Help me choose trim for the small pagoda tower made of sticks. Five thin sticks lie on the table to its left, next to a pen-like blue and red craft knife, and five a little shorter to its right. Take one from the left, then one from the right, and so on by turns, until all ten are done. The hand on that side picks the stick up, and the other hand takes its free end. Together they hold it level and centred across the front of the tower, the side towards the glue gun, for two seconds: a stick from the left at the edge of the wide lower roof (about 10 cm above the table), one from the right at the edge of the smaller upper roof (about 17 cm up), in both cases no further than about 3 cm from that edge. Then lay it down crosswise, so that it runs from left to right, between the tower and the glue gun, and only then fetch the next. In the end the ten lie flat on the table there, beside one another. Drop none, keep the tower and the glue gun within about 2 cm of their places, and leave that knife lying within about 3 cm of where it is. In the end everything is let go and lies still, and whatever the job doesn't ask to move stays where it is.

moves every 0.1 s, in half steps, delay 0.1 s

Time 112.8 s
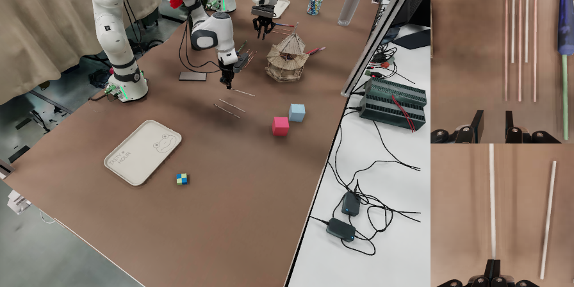C555 R517701484513599493461499408003e430553492 L567690577490598484412498547027e569564689

R520432525489426502497 L528448472478500509500
R523442528489424502497 L527452467478500509500
R525448528487424501497 L526452463477500510500
R528454526487424501497 L526454457475500511500
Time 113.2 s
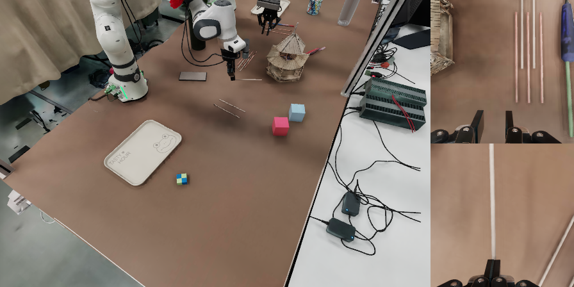C555 R521693488516598494494495400003e426551491 L571683575487597477412499547027e570564693

R529456523486424502497 L527454452475500511500
R531458523486424502497 L528454448475500514500
R534458523484424501497 L530454441475500514500
R537460526486424499497 L530456441477498513500
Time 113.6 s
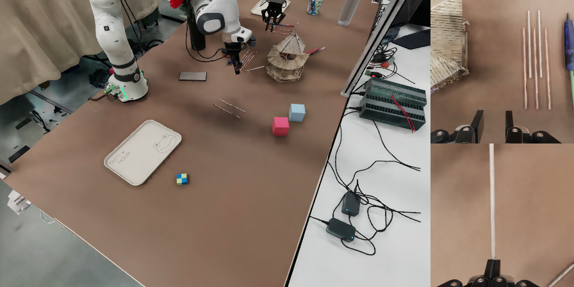C555 R528687493520598495537488408003e425550490 L576676571483593469412500548027e573565697

R538462528486424499497 L532460439479498513500
R544464531486424502497 L527464443482498510500
R549464534486424502497 L526468445485500511500
R567464547487430501497 L522472450488500508500
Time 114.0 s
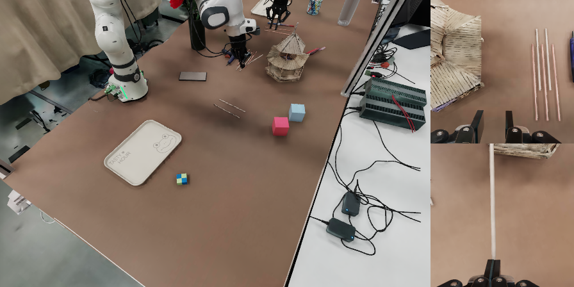C555 R535681498523597498570482431003e426551490 L579671565480590462412501548027e576567698

R582466558490438501497 L521478454493500507500
R604470576493458504497 L518482460497500506500
R620472588496478504497 L516486461
R619482587497490503497 L513490461
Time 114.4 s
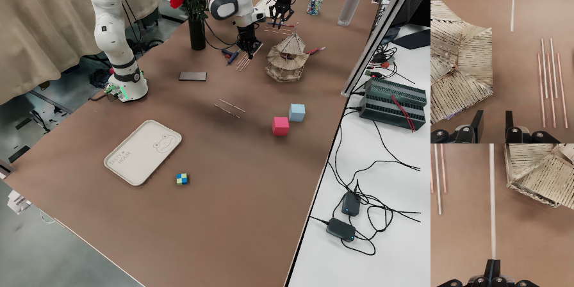C555 R548674508525597500585479451003e430553492 L582668561479589460412501548027e578569697

R612490580 L515494463
R587502561 L513502467
R570506548 L513508470
R549508534498504504497 L507526466
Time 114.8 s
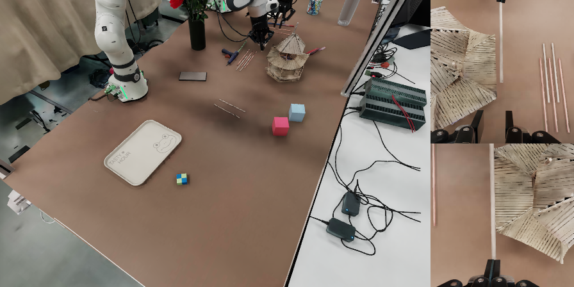C555 R561672519525597501587478455003e439559495 L582666559479589460412500548027e578570696

R534506526498506504497 L505542463
R520504517498506504497 L502548460
R509504510497506503497 L502548458
R504504507497506503497 L506540459
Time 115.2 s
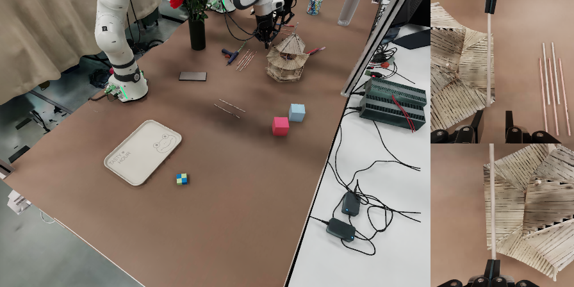C555 R566672521525597502587479455003e443562497 L580671557477590462413498549027e579572693

R500504506497506503497 L509532462494496500500
R498504504497506503497 L513522467493496498500
R497504503497506503497 L516516472493496498500
R499504501 L517512474496496498500
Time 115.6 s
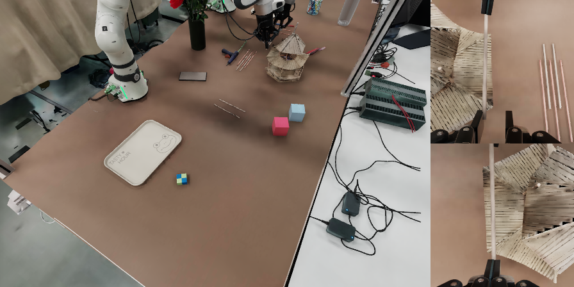C555 R566672522524597501586480454003e443563497 L580674555476589461413498549027e580574691

L517512477496496498500
R503502494 L517510477496496498500
R502500493 L515512475496496498500
R500500494 L512510478
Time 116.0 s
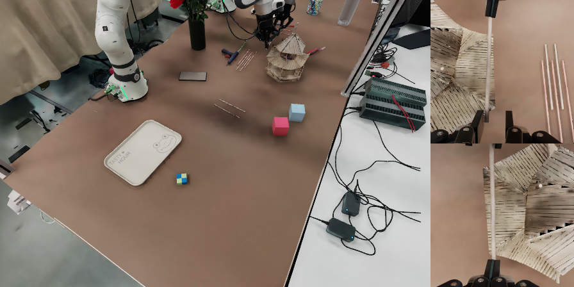C555 R566673522523597500586480452003e443563498 L581674554477589460413499549027e580575690

L507508483
L502504490
L502500496
hold
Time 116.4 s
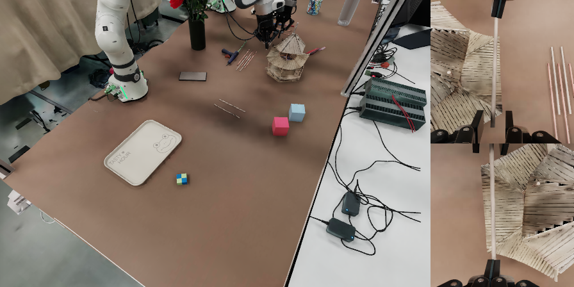C555 R566673522523597500586479453003e443563498 L581676552477588459412499548027e581577689

L501496501
L500498503
L498498504
L498498504
L498498504
L498498504
L498498504
L498498504
L498498504
L498498504
L498498504
L498498504
L498498504
L498500504
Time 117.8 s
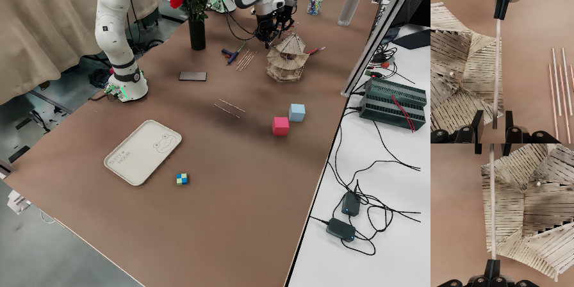C555 R566673522523597500586479453003e443563498 L582675552477588459412500547027e581577689

hold
hold
hold
hold
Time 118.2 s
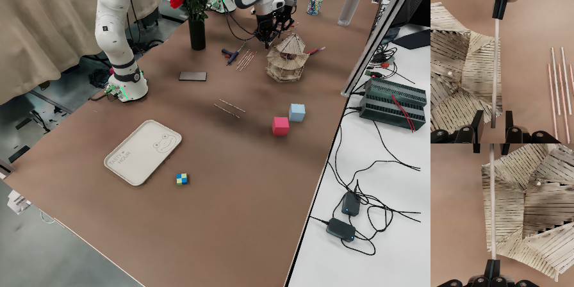C555 R566673522523597500586479453003e443563498 L581675552478589459412500547027e581577689

hold
L501500501500500500473
L503500500500500500473
L503500500500500500476
L503500500500500500486
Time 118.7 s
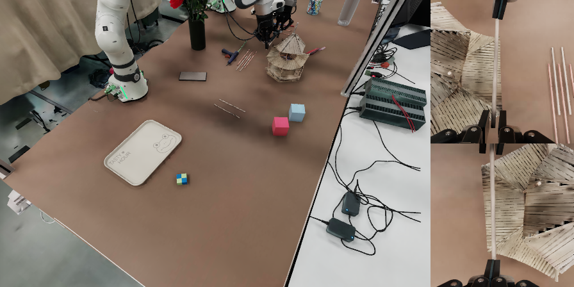C555 R566673522523597500586479453003e443563498 L581675552478589459412500547010e581577689

L501500501500500500495
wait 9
R506498497 L507500499
R509498495 L510500496
R516500491 L519500491
R525500486 L526500487
R528500486 L529502487
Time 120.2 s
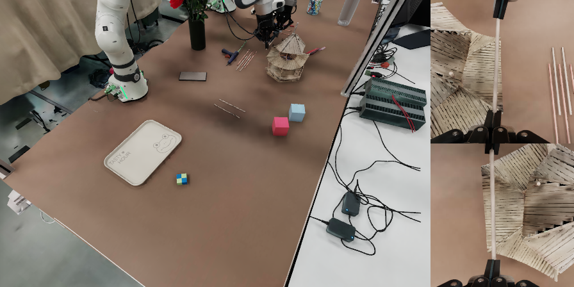C555 R566672522524597500586479453003e443563498 L582675552478588459412500547004e581577689

R528504486 L528504486
R523508487 L523508490
R518512490 L517512492
R516514491 L515514492
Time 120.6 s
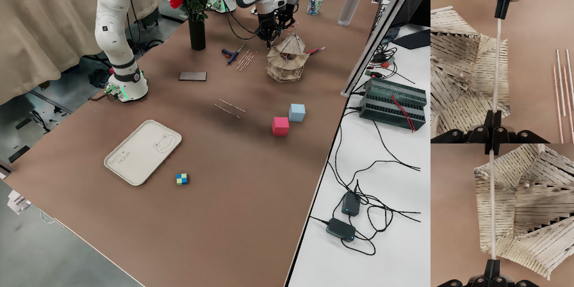C555 R568671521525597500585478452003e444563497 L584674551479588458411501546005e581577689

R515514492 L513514494
R513514491 L513514494
R513514491 L513514494
R512514492 L510514493
R506510495 L504510496
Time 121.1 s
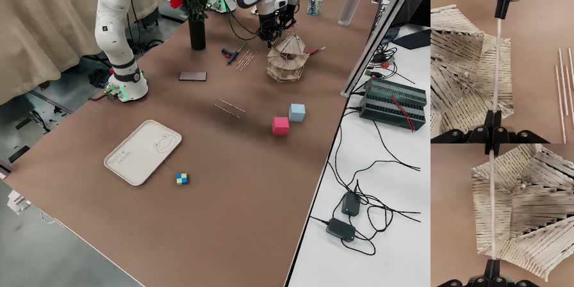C555 R569671520525597500585478452003e445564497 L585674550479588458412501547005e581577688

R502506496 L501506499
hold
hold
L497498503
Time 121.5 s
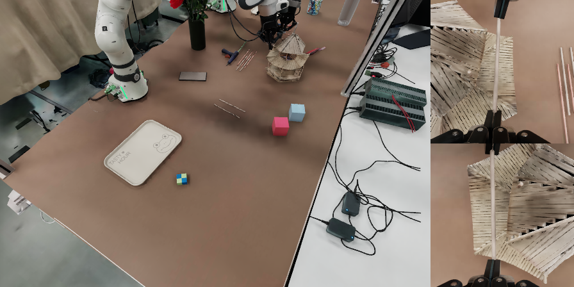C555 R570673520523597499586479453003e446566497 L586676550477588459412499547005e582579687

L497498503
L497498503
L497496503
L497496503
L497496503
L497496503
L497496503
L497496503
L497496503
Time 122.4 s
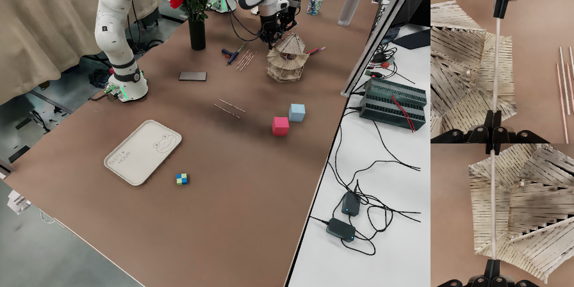C555 R570673520523597500586479453003e446566497 L586676550477588459412499548004e582579687

L497498503
L497498503
hold
hold
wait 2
